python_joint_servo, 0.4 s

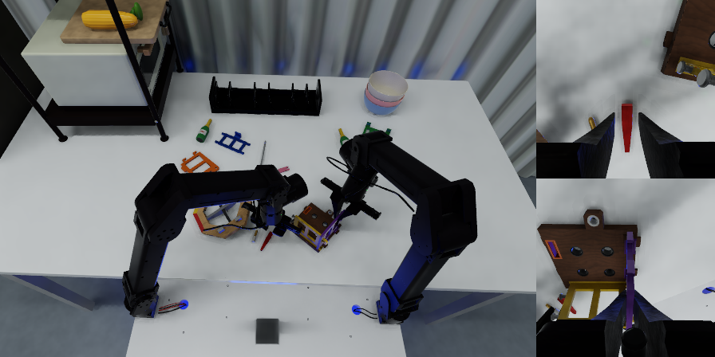R joints 17 100 73 -79 -20 55, 221 -185 88, -32 25 -92, -65 -76 2, 6. L joints -56 114 84 -58 -1 -30, 205 -3 32, 0 -1 -100, -46 -89 1, 23. Camera -171 4 853, 56 1 -83, 2 -100 1
right.servo_j([0.292, 1.740, 1.278, -1.373, -0.342, 0.957])
right.gripper.move(0.006)
left.servo_j([-0.973, 1.988, 1.468, -1.004, -0.018, -0.522])
left.gripper.move(0.023)

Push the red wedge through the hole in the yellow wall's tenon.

right.gripper.move(0.000)
left.servo_j([-0.973, 2.015, 1.439, -0.955, -0.018, -0.521])
left.gripper.move(0.022)
